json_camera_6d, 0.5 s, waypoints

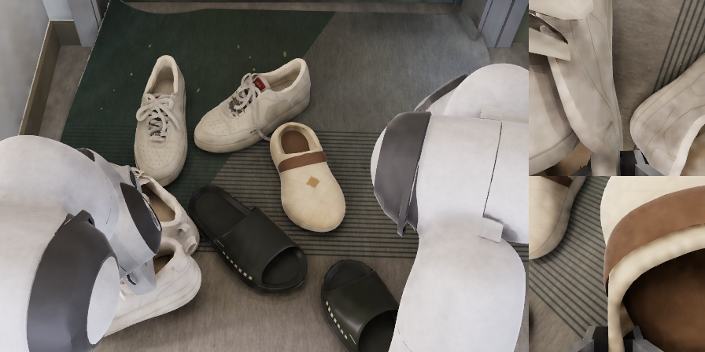R 331 46 1216, -30 44 85, 83 -32 46, 6. L -200 122 1124, 21 47 86, -23 -83 51, 5. Camera 1133, 0 -57 -82
{"right": {"position": [0.331, 0.046, 1.216], "rotation": [-0.473, -0.838, 0.271, 0.828, -0.319, 0.461], "gripper": 0.006}, "left": {"position": [-0.200, 0.122, 1.124], "rotation": [-0.951, 0.303, 0.067, -0.228, -0.828, 0.512], "gripper": 0.005}}

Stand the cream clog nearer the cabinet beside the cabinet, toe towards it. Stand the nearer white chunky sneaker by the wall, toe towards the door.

{"right": {"position": [0.312, 0.046, 1.213], "rotation": [-0.124, -0.933, 0.337, 0.965, -0.035, 0.259], "gripper": 0.000}, "left": {"position": [-0.206, 0.132, 1.114], "rotation": [-0.965, 0.026, 0.261, 0.117, -0.847, 0.519], "gripper": 0.000}}
